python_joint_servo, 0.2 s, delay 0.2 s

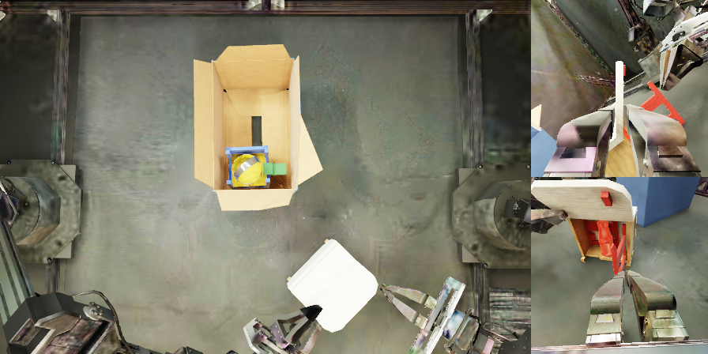R joints 75 18 53 -71 79 163, -140 -224 71, 47 84 -28, 87 -49 -2, 0. L joints -39 52 -10 -74 -86 87, -170 -93 121, 60 -79 15, -54 -53 -65, 7. Camera -11 -10 848, 10 1 -99, 1 -100 -1
right.servo_j([1.311, 0.313, 0.923, -1.240, 1.386, 2.841])
right.gripper.move(0.000)
left.servo_j([-0.672, 0.904, -0.179, -1.297, -1.500, 1.523])
left.gripper.move(0.007)

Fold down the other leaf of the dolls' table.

right.servo_j([1.245, 0.297, 0.980, -1.310, 1.357, 2.866])
left.gripper.move(0.003)
